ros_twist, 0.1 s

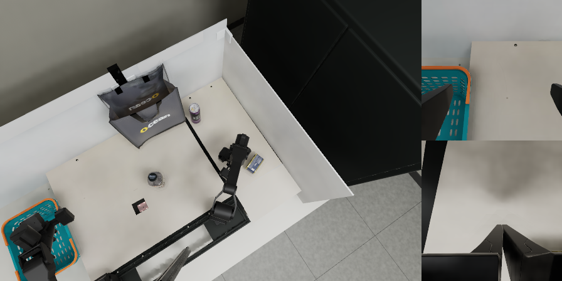R 170 -480 47, -1 -1 -100, 37 -93 1, 0. L 350 289 274, 75 1 -66, 1 -100 0, 86. Camera 14 -247 1298, 25 -15 -96, -52 -86 0

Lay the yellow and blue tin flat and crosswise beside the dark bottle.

right_twist: {linear: {x: -0.034, y: -0.068, z: 0.177}, angular: {x: -0.01, y: -0.02, z: -1.31}}
right_gripper: {position: 0.014}
left_twist: {linear: {x: 0.000, y: 0.000, z: 0.000}, angular: {x: 0.00, y: 0.00, z: 0.00}}
left_gripper: {position: 0.086}
